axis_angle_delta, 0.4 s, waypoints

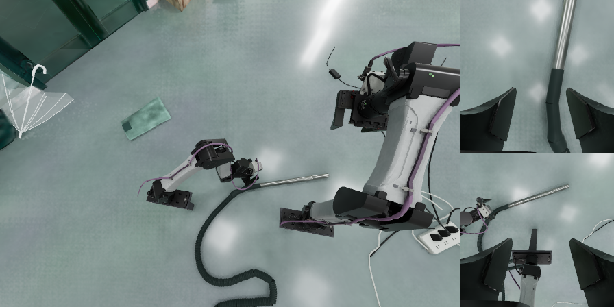R 276 -353 630, 44 2 -90, 0 -100 -2, 87. L 233 -62 133, 34 -67 -66, -88 -47 2, 77. Camera -91 -81 1105, 42 17 -89, 18 -98 -10

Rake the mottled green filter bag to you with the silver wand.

left position: -0.5 -10.3 -8.4; rotation: -0.33 -0.24 -0.91 11.2; gripper: 7.6
